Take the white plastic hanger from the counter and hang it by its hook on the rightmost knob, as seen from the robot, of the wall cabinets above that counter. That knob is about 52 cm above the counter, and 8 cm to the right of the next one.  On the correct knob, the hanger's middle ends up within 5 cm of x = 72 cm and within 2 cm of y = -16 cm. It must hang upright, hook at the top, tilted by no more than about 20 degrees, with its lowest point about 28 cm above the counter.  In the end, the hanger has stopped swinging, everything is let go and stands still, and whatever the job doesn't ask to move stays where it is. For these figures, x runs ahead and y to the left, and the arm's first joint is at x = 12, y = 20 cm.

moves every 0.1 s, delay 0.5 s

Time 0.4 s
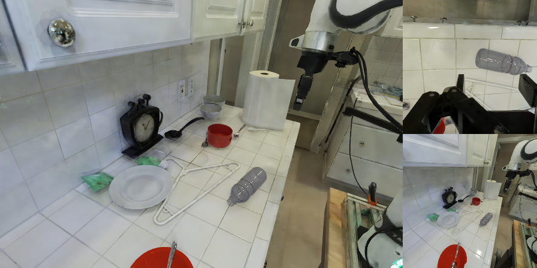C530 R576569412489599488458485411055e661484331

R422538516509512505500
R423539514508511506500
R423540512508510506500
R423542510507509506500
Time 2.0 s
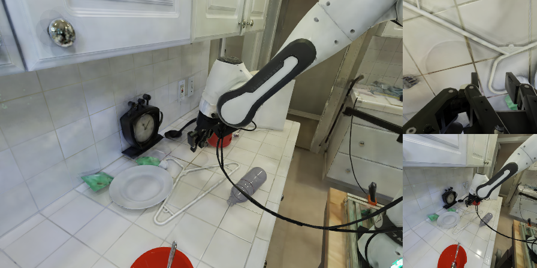C530 R495622419481597516431498428034e593497361

R489505507494504496500
R491501503496502498500
R494499499497502499500
R495498497497502499500
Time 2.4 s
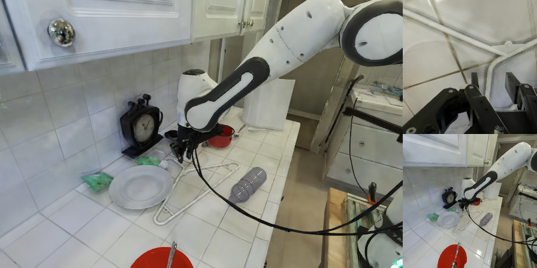C530 R488633421496600505427501432034e581508366

R496497497497502500500
R497498499497502500500
hold
hold
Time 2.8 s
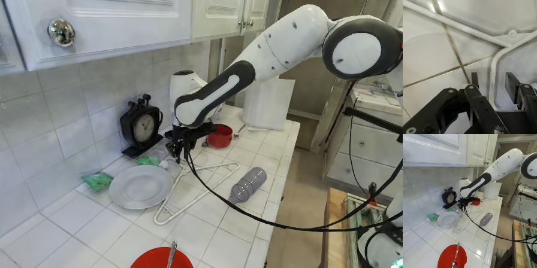C530 R486635423500600502426501433034e578514369

hold
hold
hold
hold
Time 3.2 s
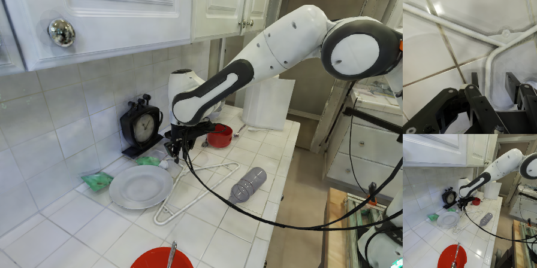C530 R486634423500600500425500434034e577514369

hold
hold
hold
R500502500
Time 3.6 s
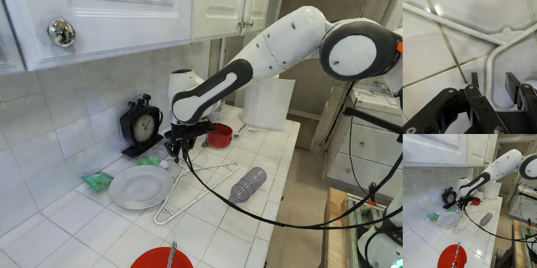C530 R485634423500600499424500435034e577515370

R499505500
R499507501
R498509501
R497511501
R497510502
R496511502
R496511502
R496510503
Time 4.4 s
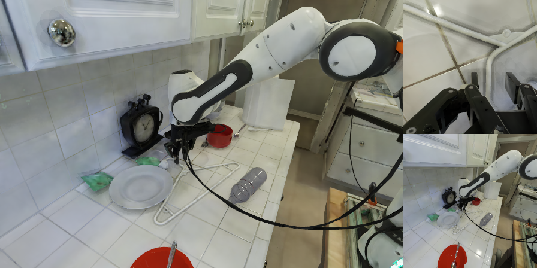C530 R486636422501600499424500434034e577515370

R495511503
R495511503
R495511503
R495512503
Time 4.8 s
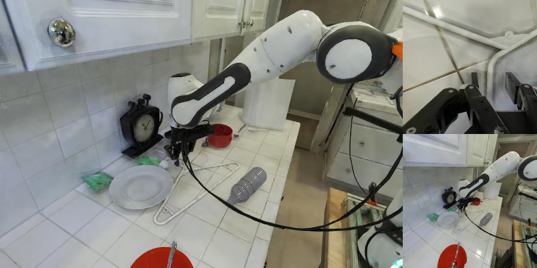C530 R486638422502600498424500435034e576517370

R500500500500500500500
hold
hold
hold
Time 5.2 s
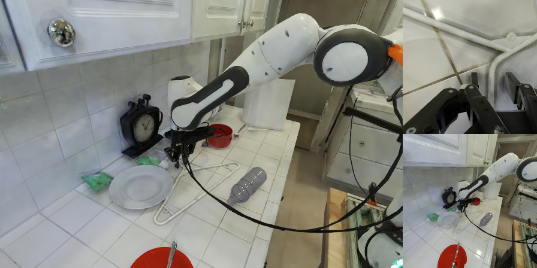C530 R486640422502600498424500435034e576518371

R500500500500500500467
R500499500500500500467
R500499500500500500468
R501500500500500500478
R502500500500500500486
R502501500500500500494
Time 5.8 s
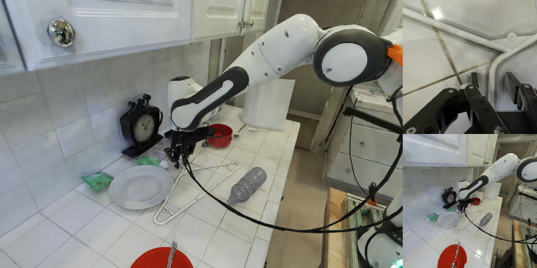C530 R486640422502600498424500435032e575518371

R502501500500500500494
R502500500500500500494
R502500500
R501500500
